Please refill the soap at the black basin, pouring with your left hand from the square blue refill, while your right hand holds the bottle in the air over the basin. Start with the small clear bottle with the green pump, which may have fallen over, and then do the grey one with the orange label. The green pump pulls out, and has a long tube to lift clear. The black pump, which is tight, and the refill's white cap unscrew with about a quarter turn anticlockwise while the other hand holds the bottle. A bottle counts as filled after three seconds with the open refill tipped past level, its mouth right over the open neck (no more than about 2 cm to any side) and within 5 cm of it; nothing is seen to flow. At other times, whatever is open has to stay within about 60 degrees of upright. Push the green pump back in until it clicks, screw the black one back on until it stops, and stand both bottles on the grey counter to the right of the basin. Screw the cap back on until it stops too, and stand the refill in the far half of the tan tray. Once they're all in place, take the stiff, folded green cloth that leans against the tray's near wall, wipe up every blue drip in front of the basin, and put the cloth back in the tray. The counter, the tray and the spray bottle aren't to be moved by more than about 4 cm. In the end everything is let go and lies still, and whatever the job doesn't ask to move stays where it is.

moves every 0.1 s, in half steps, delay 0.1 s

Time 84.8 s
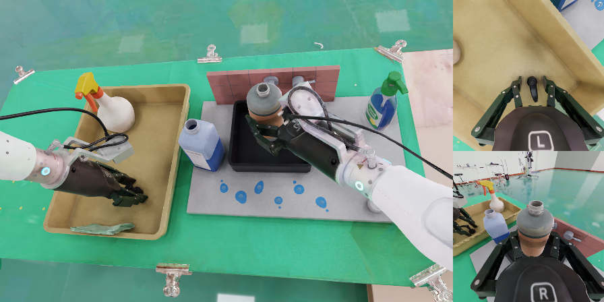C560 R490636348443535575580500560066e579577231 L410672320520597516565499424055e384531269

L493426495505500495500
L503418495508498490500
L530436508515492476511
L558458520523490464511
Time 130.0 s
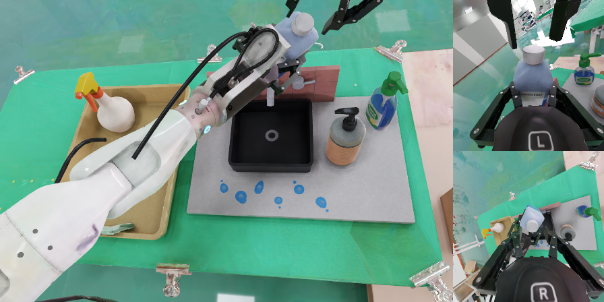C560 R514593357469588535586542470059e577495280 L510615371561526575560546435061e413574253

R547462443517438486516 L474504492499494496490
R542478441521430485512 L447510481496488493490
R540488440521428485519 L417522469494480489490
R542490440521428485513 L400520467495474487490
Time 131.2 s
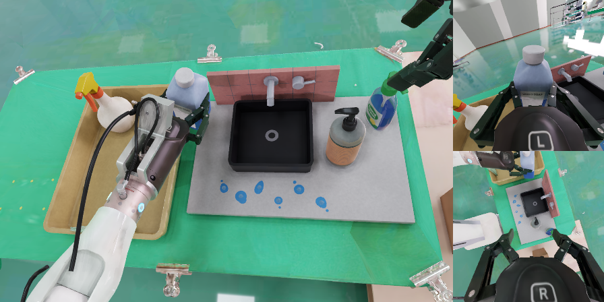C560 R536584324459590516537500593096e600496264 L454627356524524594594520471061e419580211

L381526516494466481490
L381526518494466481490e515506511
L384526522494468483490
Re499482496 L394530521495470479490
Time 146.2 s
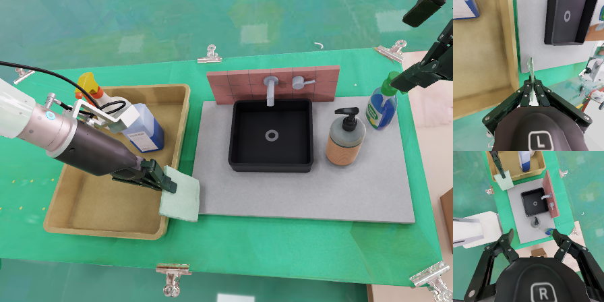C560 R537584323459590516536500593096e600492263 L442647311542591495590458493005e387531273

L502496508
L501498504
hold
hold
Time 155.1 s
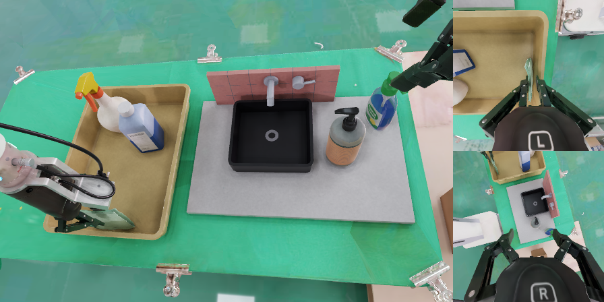C560 R537584323459590516536500593096e600492263 L399655299500600497491497400019e379523265

L497500466495500497500
L498500480
L503500493
hold
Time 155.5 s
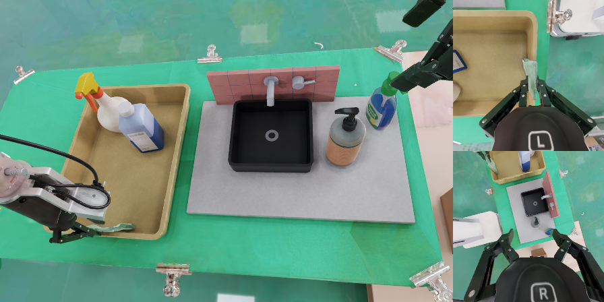C560 R537584323459590516536500593096e600492263 L398655294501600494491495401019e378523263

hold
hold
L502478498498500498521
L500458500496500499521
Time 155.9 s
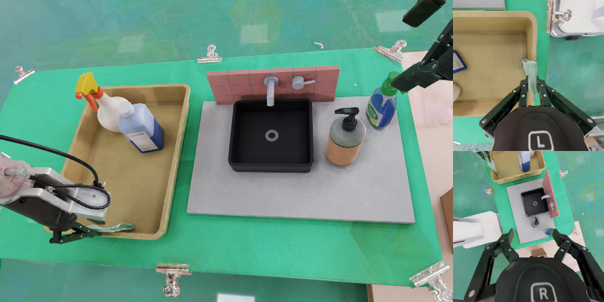C560 R537584323459590516536500593096e600492263 L399654294502600494491494401023e378522263

L503436512496500499534
L508424517496500499523
L513420530500500500514
L516422537500500502500
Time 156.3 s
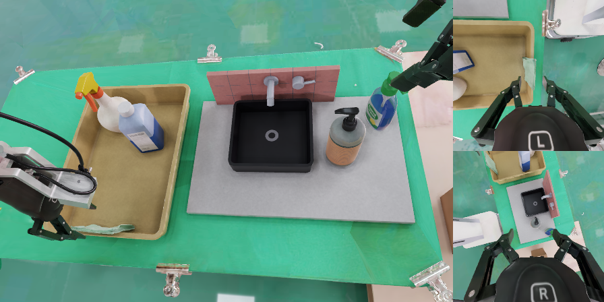C560 R537584323459590516536500593096e600492263 L399641295502600491491491401057e378518264

L518440533502502502500
L514454526
L506476511
L504490507
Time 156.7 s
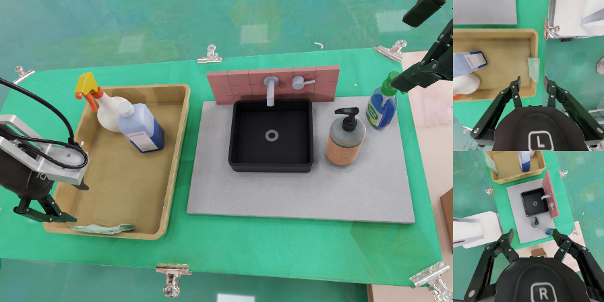C560 R537584323459590516536500593096e600492263 L401631301501600492491492401059e379514267

hold
hold
hold
hold
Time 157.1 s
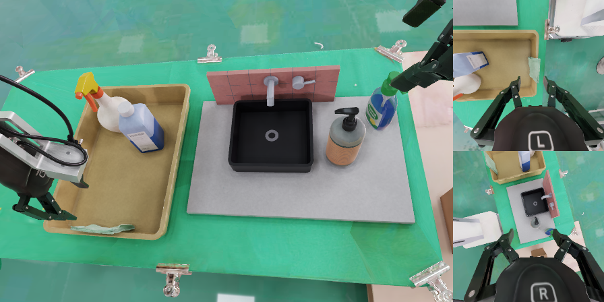C560 R537584323459590516536500593096e600492263 L402630301501600492491492401059e380514268

hold
hold
hold
hold
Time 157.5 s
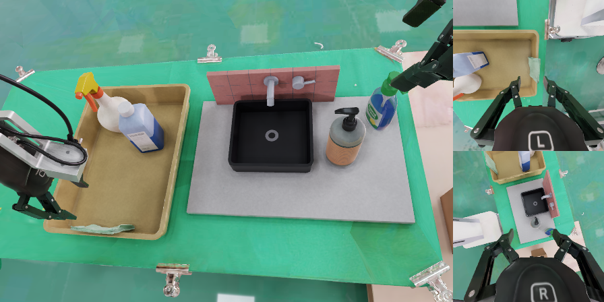C560 R537584323459590516536500593096e600492263 L402630301501600492490492401059e380514268

hold
hold
hold
hold
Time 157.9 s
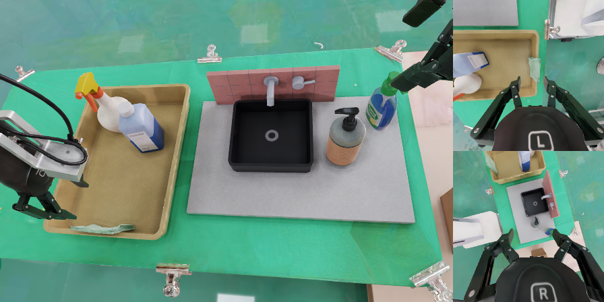C560 R537584323459590516536500593096e600492263 L402630301501600492490492401059e380514268

done
